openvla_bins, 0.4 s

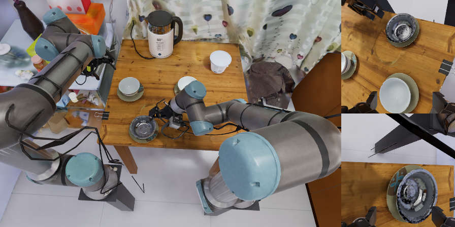R -57 42 1004, -50 42 76, -86 -29 -41, 88. L -294 -185 979, 40 53 75, -86 49 11, 87. Camera 981, 1 -51 -86

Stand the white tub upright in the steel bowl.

135 92 143 114 137 142 255 128 128 128 128 128 128 255
